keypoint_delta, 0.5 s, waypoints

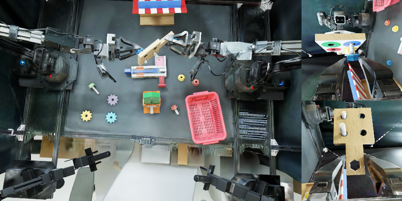R 58 731 352, -99 -7 9, 7 -100 -2, 38. L -52 746 326, 98 19 -3, -19 98 -5, 25. Camera 1048, 0 98 18, 100 0 0

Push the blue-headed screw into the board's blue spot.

R499501499502485500499519501 L500501484501491522497517523
